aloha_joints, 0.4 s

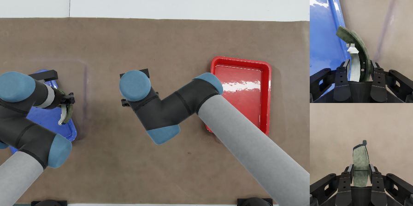R joints -147 -63 95 -121 -90 21, 453 38 95, 0 -1 -100, 20 -98 0, 29. L joints -206 -84 125 -131 -90 -39, 453 339 86, -1 1 -100, 22 -98 -1, 38. Camera 342 -5 849, 14 -1 -99, -1 -100 1
[-3.598, -1.461, 2.183, -2.284, -1.570, -0.676, 0.44, -2.570, -1.098, 1.653, -2.119, -1.571, 0.368, 0.35]

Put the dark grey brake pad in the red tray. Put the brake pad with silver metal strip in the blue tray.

[-3.340, -1.511, 2.268, -2.328, -1.567, -0.612, 0.00, -2.570, -1.099, 1.653, -2.119, -1.571, 0.368, 0.00]
